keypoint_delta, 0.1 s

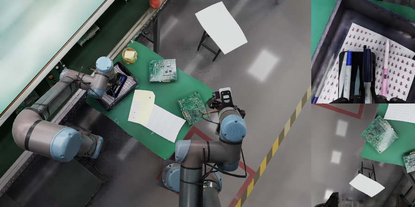R 304 1045 224, 17 87 46, -93 0 35, 88. L -247 1407 429, -3 100 1, -91 -4 42, 10. Camera 1467, 1 98 21, 100 -1 0

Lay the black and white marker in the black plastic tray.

L499517500509500496491500505
